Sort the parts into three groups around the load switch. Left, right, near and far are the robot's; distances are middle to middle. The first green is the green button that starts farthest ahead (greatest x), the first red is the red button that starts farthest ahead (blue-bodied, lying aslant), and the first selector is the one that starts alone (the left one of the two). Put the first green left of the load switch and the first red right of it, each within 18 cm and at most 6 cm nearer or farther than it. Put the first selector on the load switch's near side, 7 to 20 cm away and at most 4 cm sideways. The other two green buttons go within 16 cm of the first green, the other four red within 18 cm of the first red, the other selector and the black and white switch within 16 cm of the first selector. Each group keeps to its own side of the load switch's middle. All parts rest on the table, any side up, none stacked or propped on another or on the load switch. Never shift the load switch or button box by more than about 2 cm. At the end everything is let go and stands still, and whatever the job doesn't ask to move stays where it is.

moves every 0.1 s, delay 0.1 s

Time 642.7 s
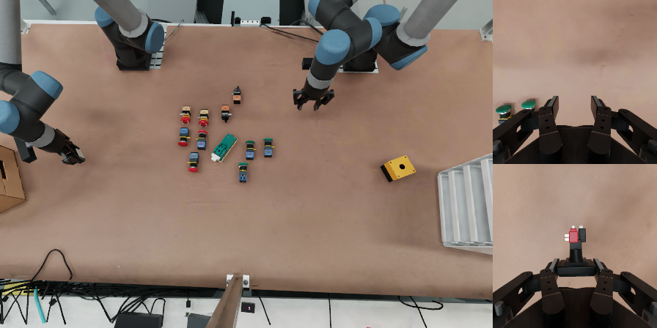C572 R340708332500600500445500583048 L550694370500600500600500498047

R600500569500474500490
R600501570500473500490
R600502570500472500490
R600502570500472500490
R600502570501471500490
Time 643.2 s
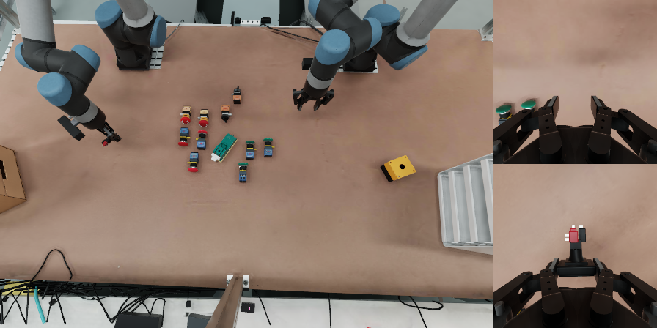C572 R370707352500600500425500566048 L550694370500600500600500498047

R599502570501471500490
R599501570501471500490
R599502571501471500490
R599502571500472500490
R599502572500474500490
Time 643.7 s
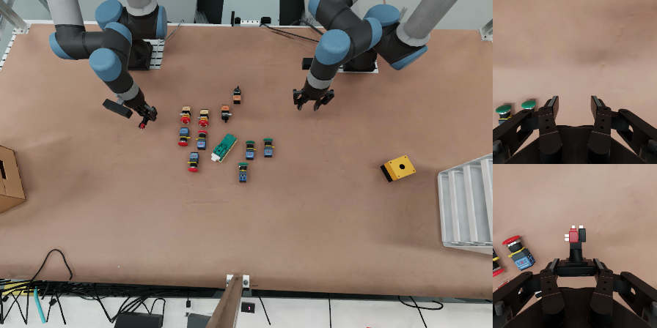C572 R400707372500600500408500540048 L550694370500600500600500498047

R599502572500476500490
R598501572500477500490
R598501571501480500490
R597501570501481500490
R593505567501485500490
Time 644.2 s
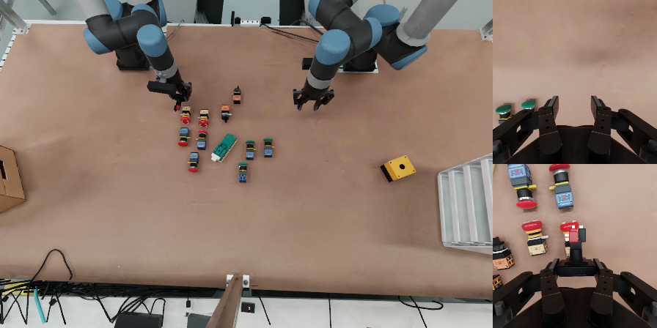C572 R430707393500600500401500516048 L550694370500600500600500498047

R589509564500487501490
R578520556500491501490
R568530548500494501490
R549540535500497500490
R533548524
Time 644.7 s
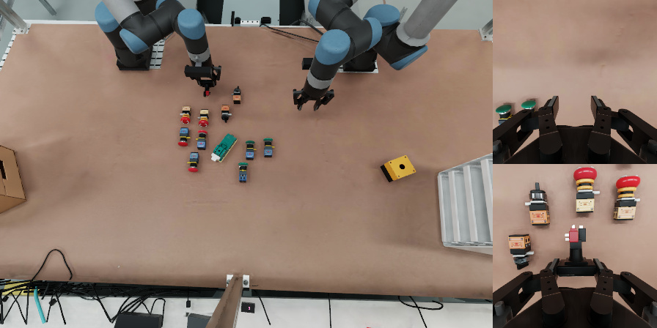C572 R455711410500600500400500504048 L550694370500600500600500498047

R519547514
R510545508
R504538505
R501532504
R500523503501500501514
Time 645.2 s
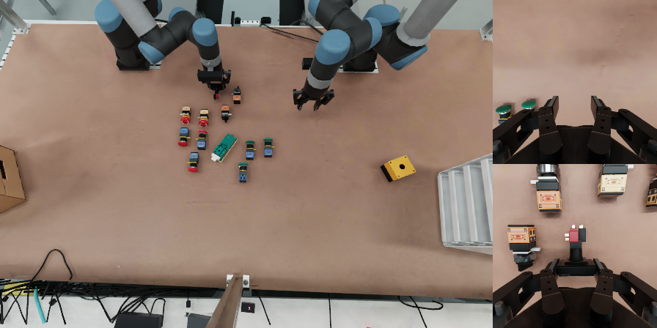C572 R462723414501600499400501503048 L550694370500600500600500498047

R499516503501500501514
R499511503501500501514
R499507503501500501514
R499505503500500501512
R499504503
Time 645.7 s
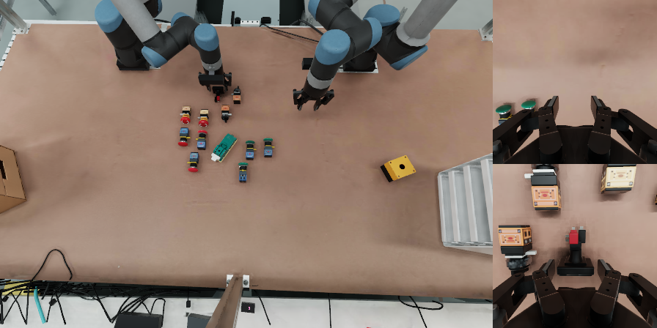C572 R462728414500600500400500503062 L550694370500600500600500498047

R499503503
R499502502
R499501501
hold
hold
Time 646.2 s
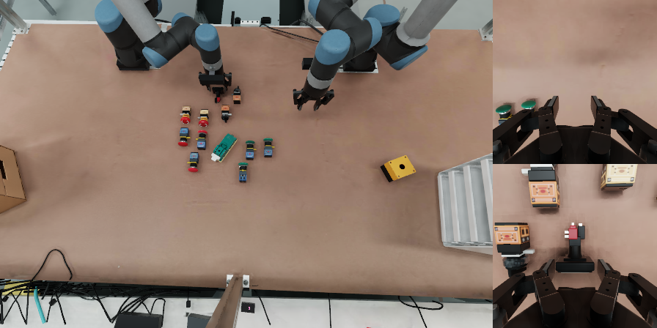C572 R462728415500600500400500503061 L550694370500600500600500498047

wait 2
R500490500
R500481500
R496460497
R493441494
R472434481
R453433470
R433443459
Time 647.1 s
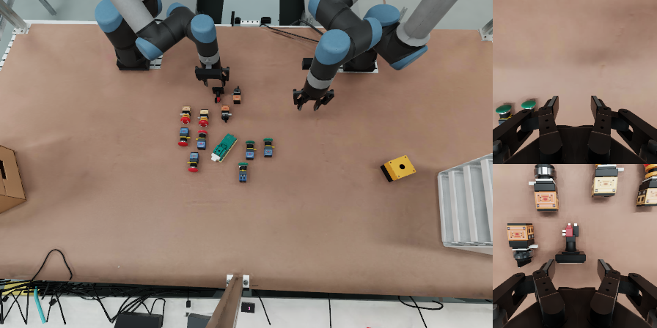C572 R459717414499600500400499503061 L550694370500600500600500498047

R419454452
R410465448
R405471446
R402475445
R401477445
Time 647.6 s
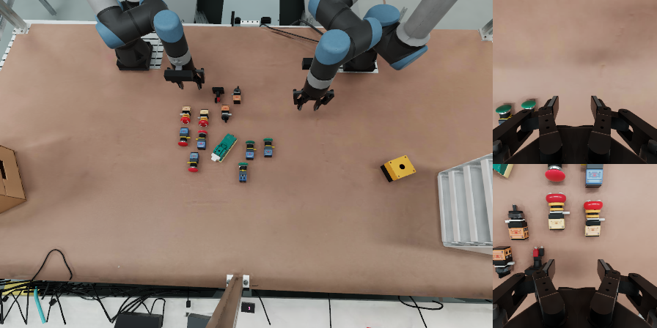C572 R435704399500600500400500503061 L550694370500600500600500498047

R401478446
R401479446
R409480451
R417482455
R434484463
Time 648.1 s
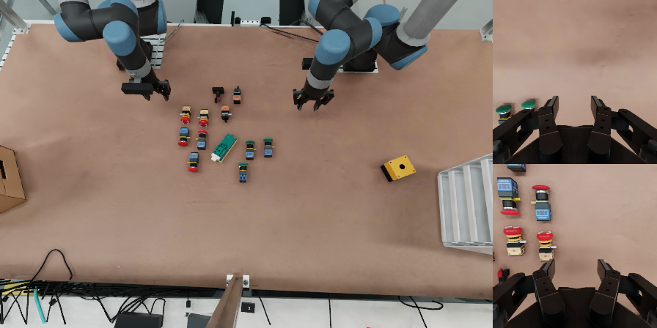C572 R406698383499600500400499503061 L550694370500600500600500498047

R448486470
R466490480
R479493487
R489495492
R495496495
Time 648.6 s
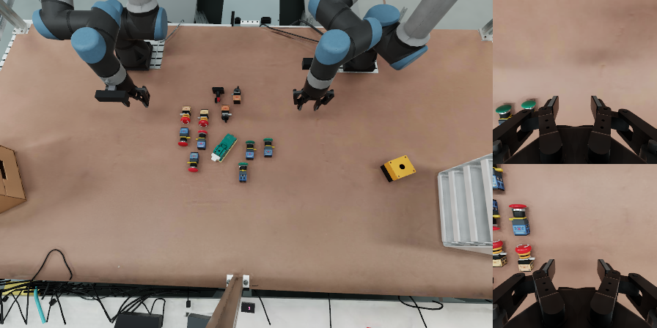C572 R391695375499600500400499503061 L550694370500600500600500498047

R497497497
R499497498
R499498498
R500498499
hold
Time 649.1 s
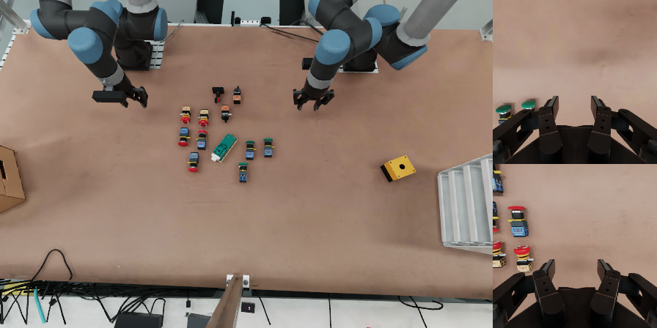C572 R390694374500600500400500503061 L550694370500600500600500498047

hold
hold
hold
hold
hold
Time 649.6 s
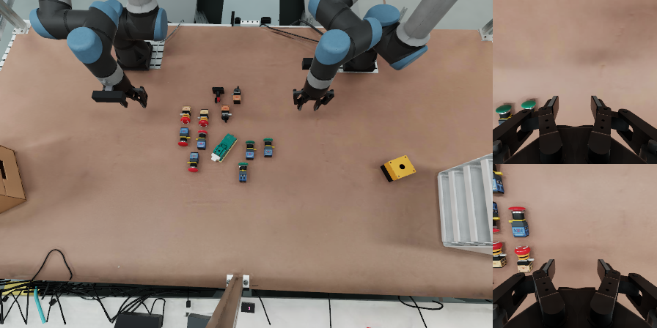C572 R390694374500600500400500503061 L550694370500600500600500498047

hold
hold
hold
hold
hold
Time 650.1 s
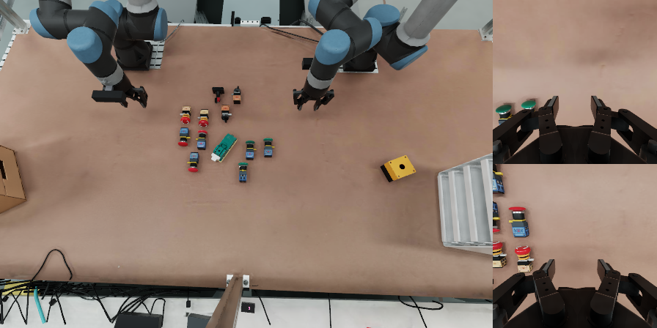C572 R390694374500600500400500503061 L550694370500600500600500498047

hold
hold
hold
hold
hold
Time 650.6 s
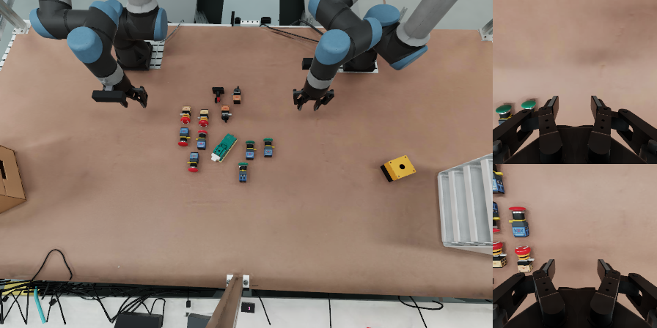C572 R390694374500600500400500503061 L550694370500600500600500498047

done
